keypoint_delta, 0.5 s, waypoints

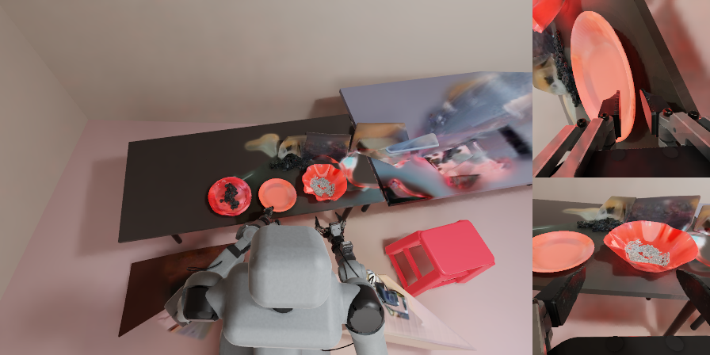R 265 1189 528, -15 33 93, 98 -7 19, 92. L 22 1299 606, 27 63 73, -23 78 -58, 21. Camera 1328, 0 85 52, 100 0 0

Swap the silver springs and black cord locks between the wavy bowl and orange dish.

R535488542522557464433518492 L480457475502504497505497502
